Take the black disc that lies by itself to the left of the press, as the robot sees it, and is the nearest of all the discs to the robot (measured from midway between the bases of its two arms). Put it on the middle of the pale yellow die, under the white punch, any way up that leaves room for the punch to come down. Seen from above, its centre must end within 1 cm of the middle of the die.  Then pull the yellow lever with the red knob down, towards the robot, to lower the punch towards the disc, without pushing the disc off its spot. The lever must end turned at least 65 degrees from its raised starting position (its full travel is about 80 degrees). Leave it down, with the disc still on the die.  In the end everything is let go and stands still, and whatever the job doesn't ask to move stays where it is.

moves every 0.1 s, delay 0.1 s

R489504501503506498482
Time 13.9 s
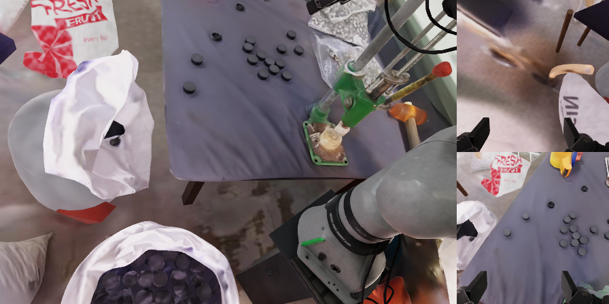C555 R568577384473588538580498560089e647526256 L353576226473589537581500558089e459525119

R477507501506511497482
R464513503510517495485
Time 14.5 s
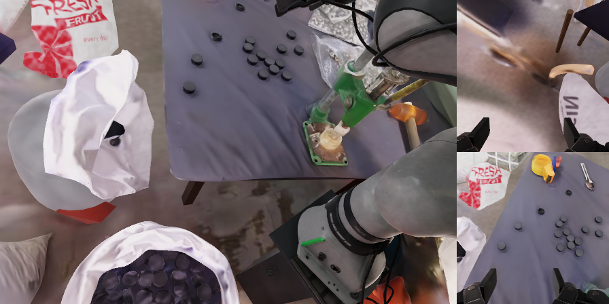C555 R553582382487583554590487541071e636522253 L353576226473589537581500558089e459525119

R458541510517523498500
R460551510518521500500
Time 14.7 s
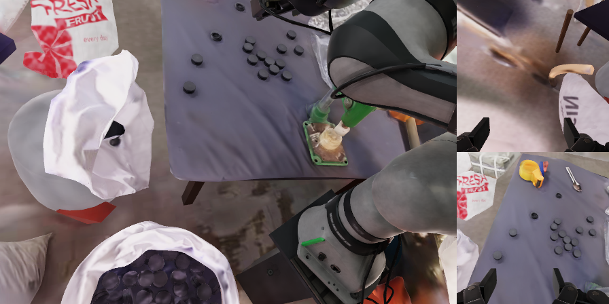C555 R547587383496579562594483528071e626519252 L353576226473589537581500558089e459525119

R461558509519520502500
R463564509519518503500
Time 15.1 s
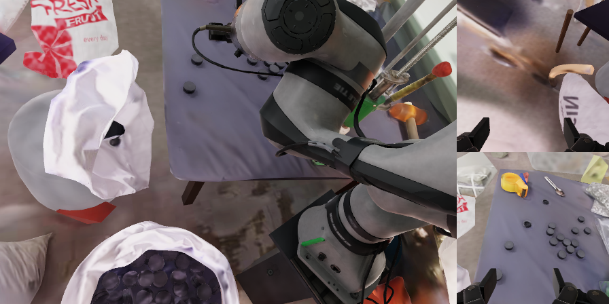C555 R537602384508567574598481507071e603519250 L353576226473589537581500558089e459525119

R469572512516514506500
R472571516516513506500
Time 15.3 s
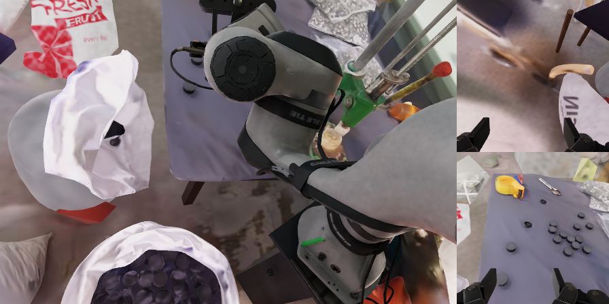C555 R532617384513560579599484496071e585525249 L353576226473589537581500558089e459525119

R475569519516511506500
R478568521516510506500
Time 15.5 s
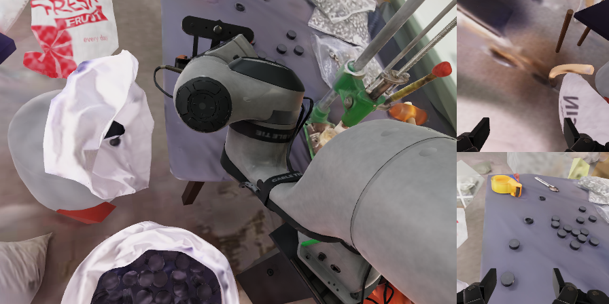C555 R528629385517556581599488488071e573532249 L353576226473589537581500558089e459525119

R480569523516509506500
R482560522514507505500
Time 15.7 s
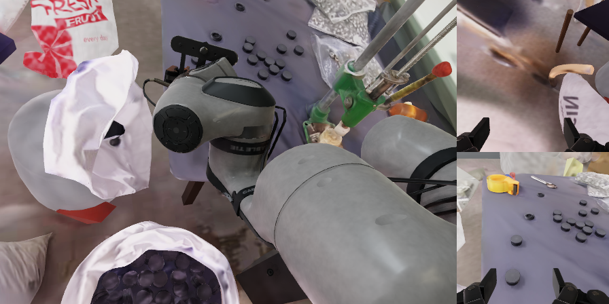C555 R526637386519553583598491484071e565539249 L353576226473589537581500558089e459525119

R484551521513505505500
R488531517510502503500
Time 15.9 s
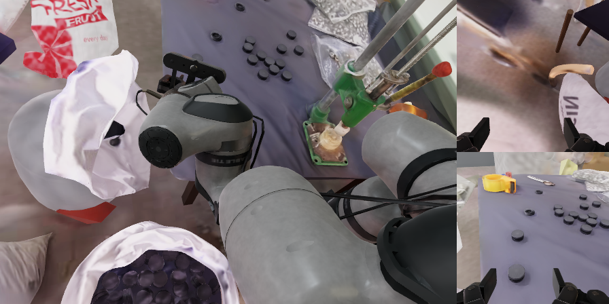C555 R524647388521549585598495478071e557550249 L353576226473589537581500558089e459525119

R490516513507501502500
R493505508504500502500
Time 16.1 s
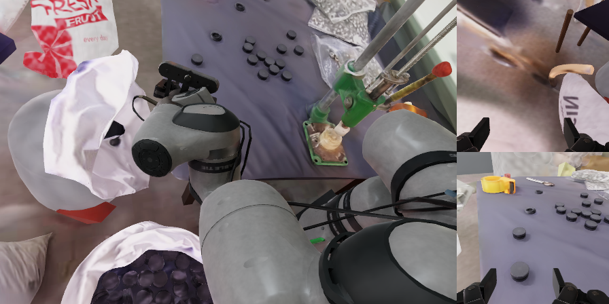C555 R523654391522544587597497476071e553560249 L353576226473589537581500558089e459525119

R494502504
R496502502
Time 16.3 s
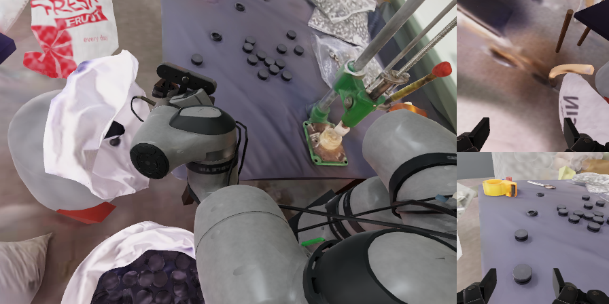C555 R522654392522542588597498477071e552563248 L353576226473589537581500558089e459525119

R497502502
R498502502
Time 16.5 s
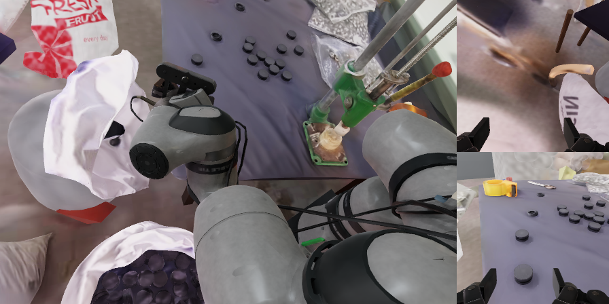C555 R521654392522542588597498477071e552563248 L353576226473589537581500558089e459525119

R498502502
R498502502
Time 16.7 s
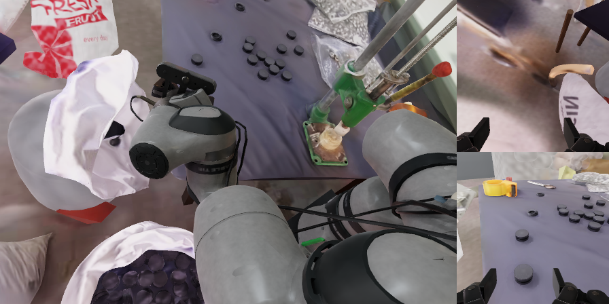C555 R521654392522542588597499476071e552563248 L353576226473589537581500558089e459525119

R498502502
R498502502
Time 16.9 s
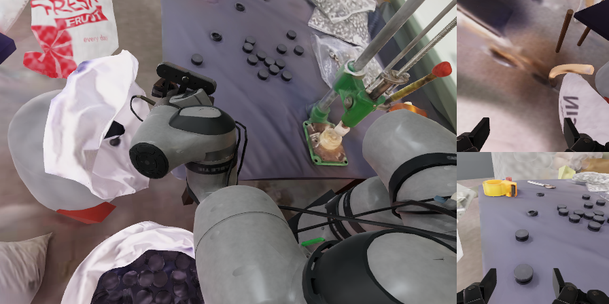C555 R521654392522542588597499476071e552563248 L353576226473589537581500558089e459525119

R498502502
R499502502
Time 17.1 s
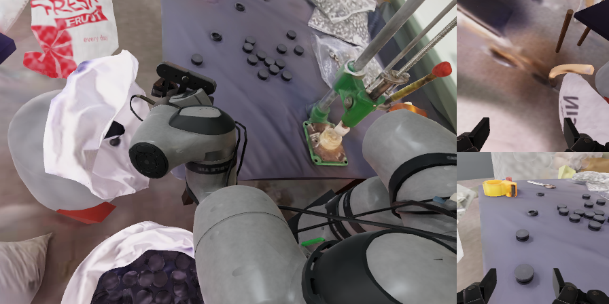C555 R521654392522542588597500476071e552563248 L353576226473589537581500558089e459525119

R499502501
hold
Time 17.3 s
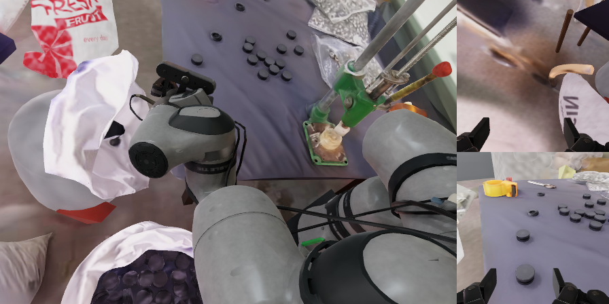C555 R521655392522542588597500476071e552564248 L353576226473589537581500558089e459525119

hold
hold
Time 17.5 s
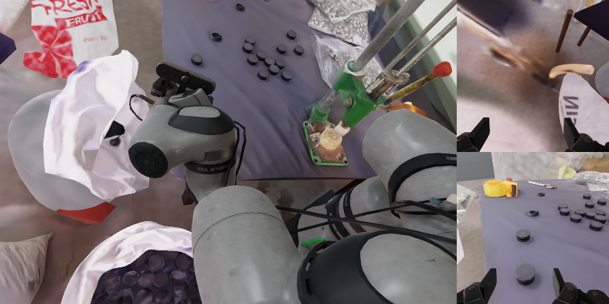C555 R521655392522542588597500476071e552564248 L353576226473589537581500558089e459525119

hold
hold
R502510508500500500489
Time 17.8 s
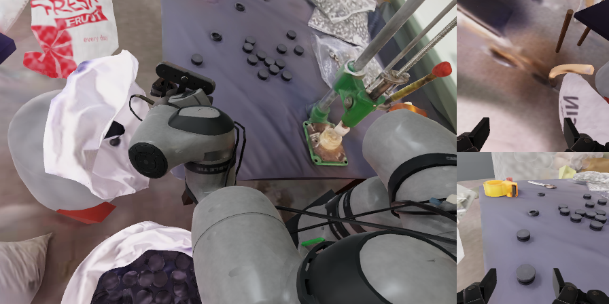C555 R521655392522542588597500476071e552564248 L353576226473589537581500558089e459525119

R504520517500500500489
R506529528500500500491
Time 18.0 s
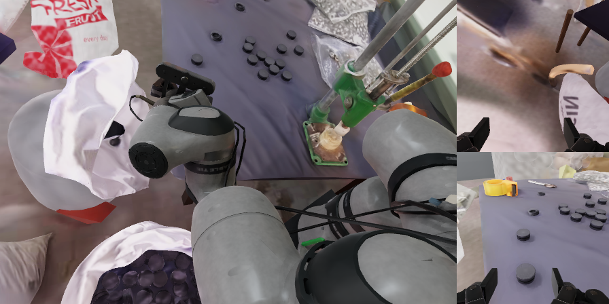C555 R521656393521542588597500476064e551565249 L353576226473589537581500558089e459525119

R506534535
R504531532
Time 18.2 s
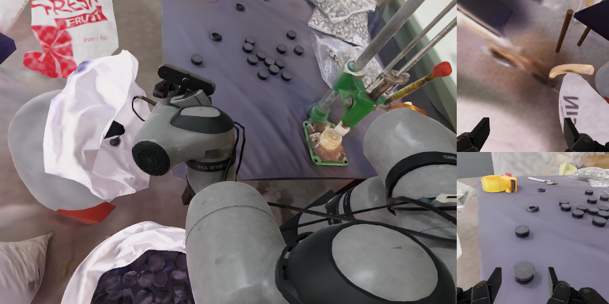C555 R522660396522543588597500476060e548568252 L353576226473589537581500558089e459525119

R502526526
R498515515
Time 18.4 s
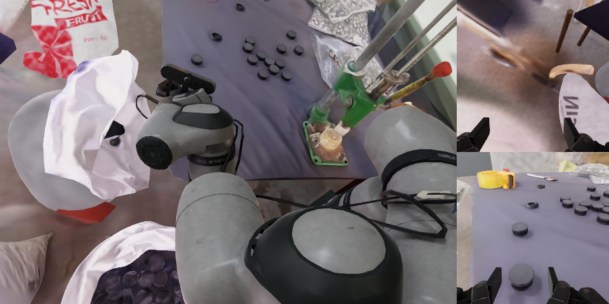C555 R524666401522543587597499476060e544573256 L353576226473589537581500558089e459525119

R496506506
R495500500
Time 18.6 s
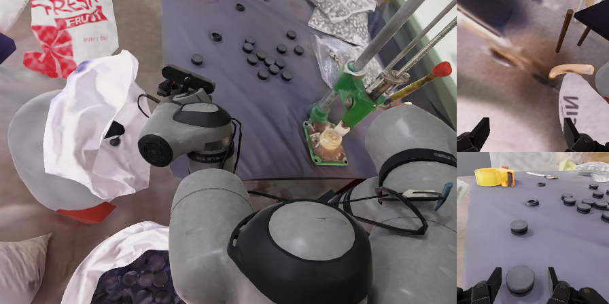C555 R524668404522543588597499476060e542576258 L353576226473589537581500558089e459525119

R496498498
R497497497
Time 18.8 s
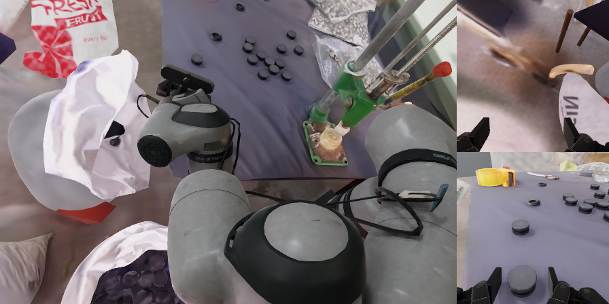C555 R524669404522543588597499476060e542577258 L353576226473589537581500558089e459525119

R498497498
R498497498
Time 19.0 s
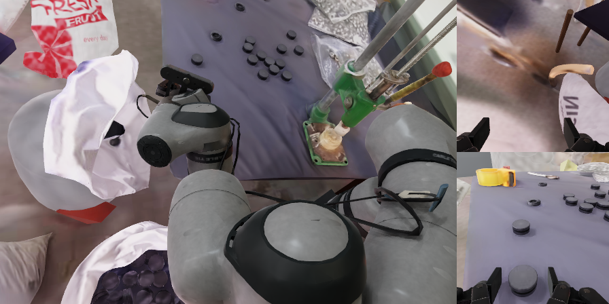C555 R523669404522543588597499476060e542577258 L353576226473589537581500558089e459525119

R498497498
R498497498
R498497498
R498497498
R498497498
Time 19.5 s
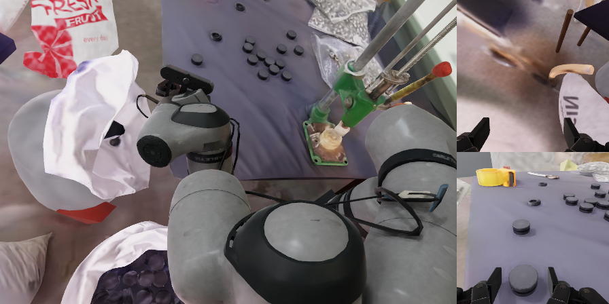C555 R523669404522543588597500476060e542577258 L353576226473589537581500558089e459525119

R499497498
R500497499
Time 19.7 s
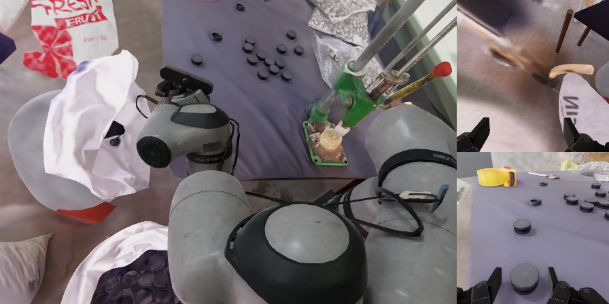C555 R523669404521543588597500476060e542577258 L353576226473589537581500558089e459525119

R501497500
R502497501
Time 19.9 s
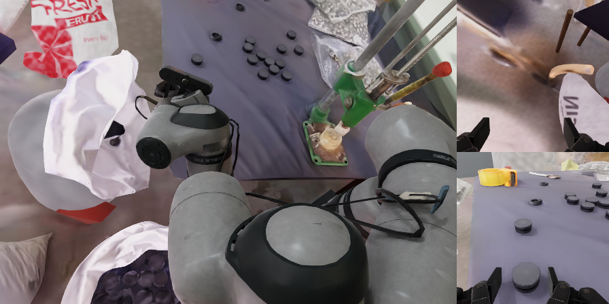C555 R522669403521543588597500477060e542577258 L353576226473589537581500558089e459525119

R502497501
R502497501
R503497501500501499460
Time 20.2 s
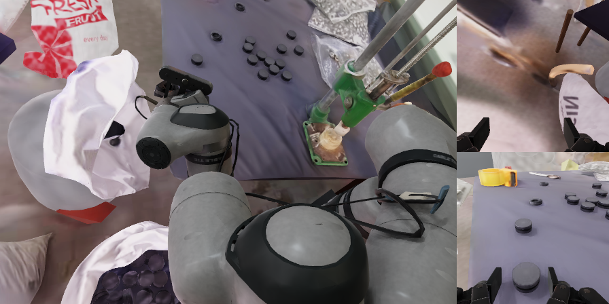C555 R522669403521543588597500477060e542577258 L353576226473589537581500558089e459525119

R503498501500500499460
R502499500500500499460
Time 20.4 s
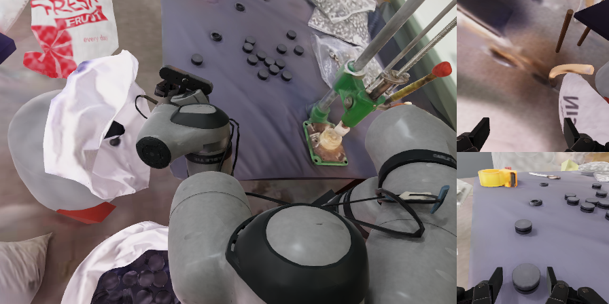C555 R522669404521542588597500477052e542577258 L353576226473589537581500558089e459525119

R502499500500500499460
R501499500500500499462
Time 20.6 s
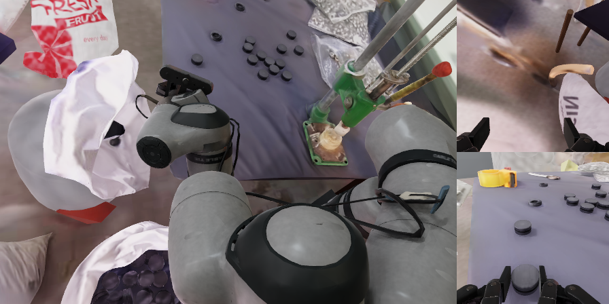C555 R523668404521542588597500476036e542577258 L353576226473589537581500558089e459525119

R501499500500500499467
R501499500500500499467
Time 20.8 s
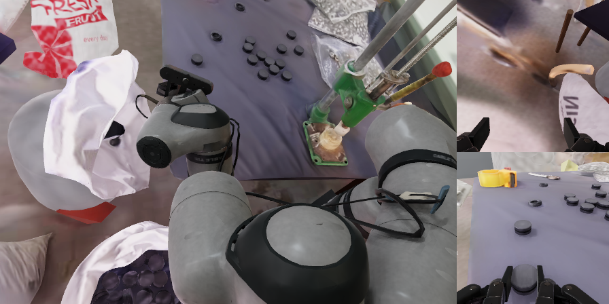C555 R523668404521542588597500476033e542577258 L353576226473589537581500558089e459525119

R501499500500500499467
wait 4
R506484496500503499490
R512470492500505499490
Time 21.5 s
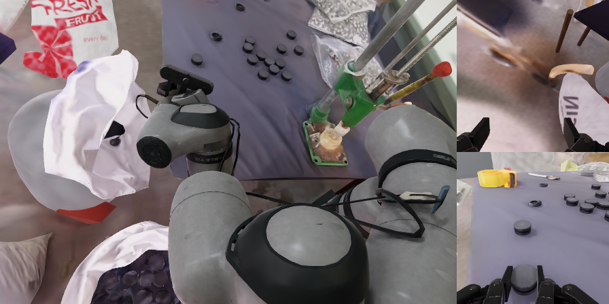C555 R523668404522542588597500476033e542577257 L353576226473589537581500558089e459525119

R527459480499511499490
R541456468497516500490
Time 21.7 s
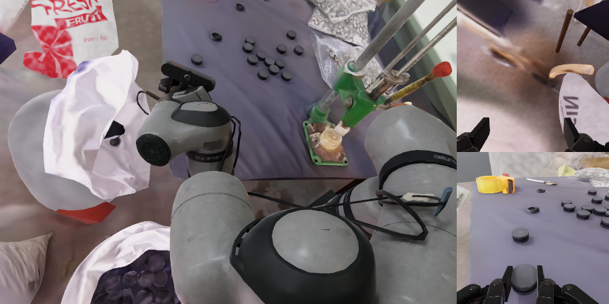C555 R524663405524539589597500474031e544576256 L353576226473589537581500558089e459525119

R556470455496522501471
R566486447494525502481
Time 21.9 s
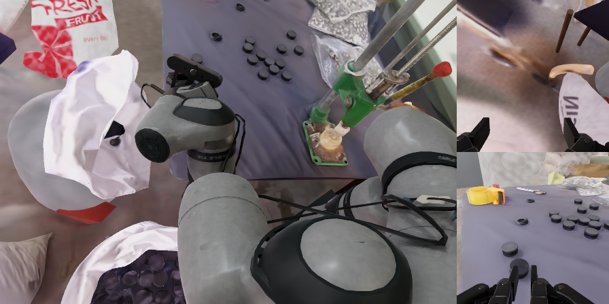C555 R528657403529537588595501469019e546572254 L353576226473589537581500558089e459525119

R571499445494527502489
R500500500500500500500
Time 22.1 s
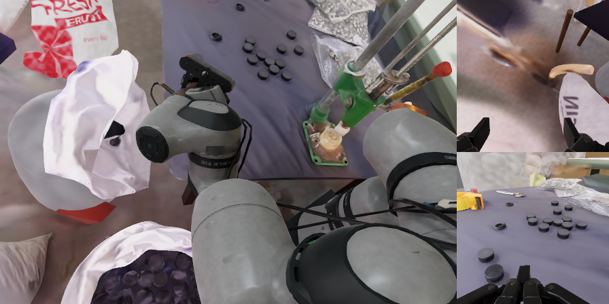C555 R540652395542538583589500455002e551564249 L353576226473589537581500558089e459525119

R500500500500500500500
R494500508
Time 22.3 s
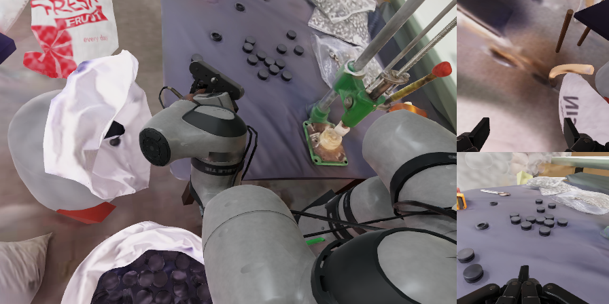C555 R543652392545539580587500451000e553562248 L353576226473589537581500558089e459525119

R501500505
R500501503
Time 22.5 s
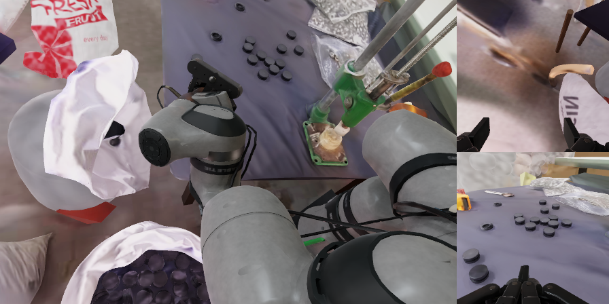C555 R543651393544538581588501452000e553563248 L353576226473589537581500558089e459525119

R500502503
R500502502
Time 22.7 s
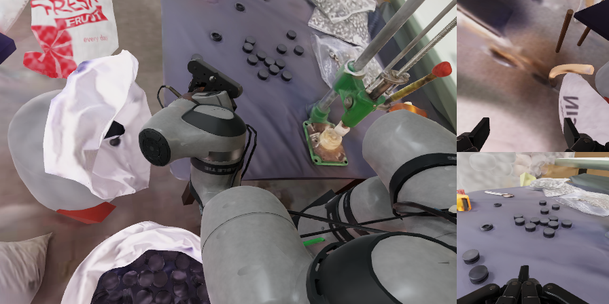C555 R543651393544538581588501452000e553563248 L353576226473589537581500558089e459525119

R489504512499497500540
R478506522498493500540
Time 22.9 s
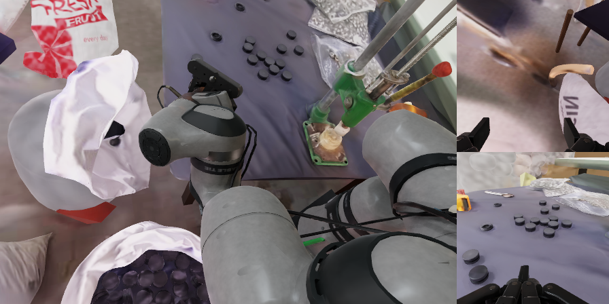C555 R543651393544538581588501452000e553563248 L353576226473589537581500558089e459525119

R464509535497489500540
R455510545496486500540
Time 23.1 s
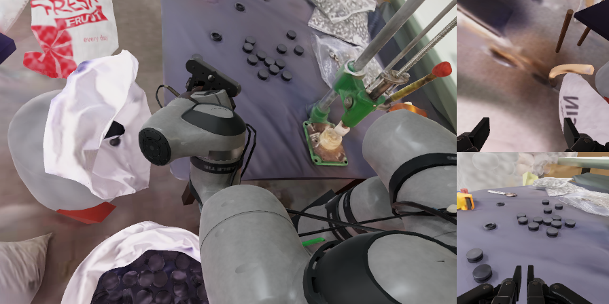C555 R540652394541539582589501455016e552564249 L353576226473589537581500558089e459525119

R457510545496486500540
R462509541497488499540
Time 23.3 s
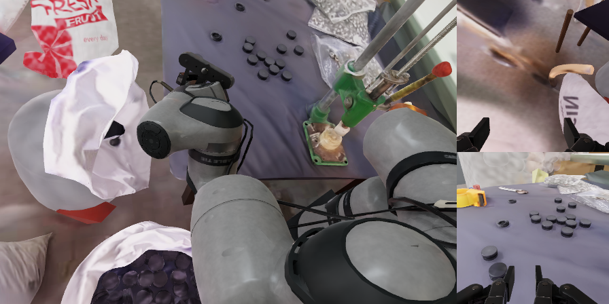C555 R534653399536541584592501461034e548565252 L353576226473589537581500558089e459525119

R474507528498491499533
R482505516499494499524
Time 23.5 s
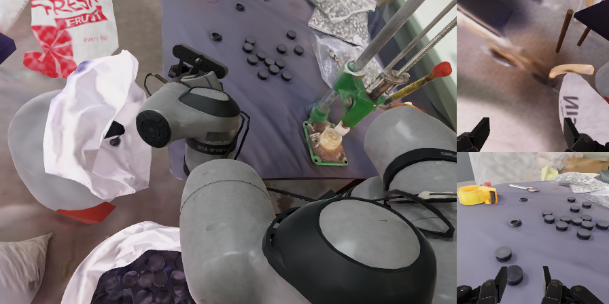C555 R530654405532542585594500465051e545567256 L353576226473589537581500558089e459525119

R488504507500496499515
R490503503500496499506
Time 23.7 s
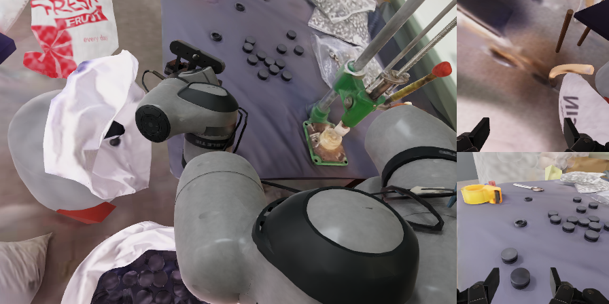C555 R528654407530542585594500466068e543568258 L353576226473589537581500558089e459525119

R492503503500497499500
R493503503500497498500
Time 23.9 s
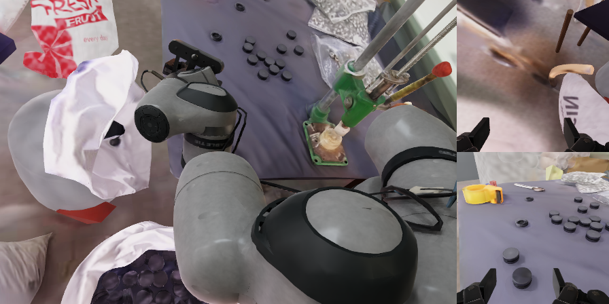C555 R528654407530542585594500467071e543568258 L353576226473589537581500558089e459525119

R494503503500497498500
R494503503500497499500
R494503503500497499500
R494503503
R494503503
R494503503
